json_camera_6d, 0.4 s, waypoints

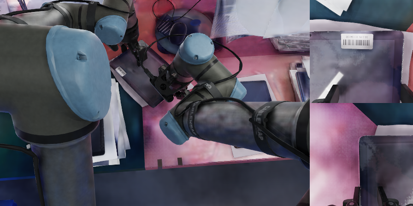R 49 -44 911, -18 27 94, -65 -75 9, 27. L -82 -165 981, 5 51 86, -68 -61 41, 85. Camera 826, 0 -46 -89
{"right": {"position": [0.049, -0.044, 0.911], "rotation": [-0.734, 0.601, -0.316, -0.654, -0.750, 0.092], "gripper": 0.027}, "left": {"position": [-0.082, -0.165, 0.981], "rotation": [-0.733, 0.602, -0.317, -0.679, -0.612, 0.405], "gripper": 0.085}}

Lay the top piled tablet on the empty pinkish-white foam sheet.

{"right": {"position": [0.046, -0.044, 0.914], "rotation": [-0.733, 0.603, -0.317, -0.654, -0.752, 0.081], "gripper": 0.026}, "left": {"position": [-0.080, -0.158, 0.988], "rotation": [-0.733, 0.599, -0.321, -0.678, -0.607, 0.414], "gripper": 0.084}}
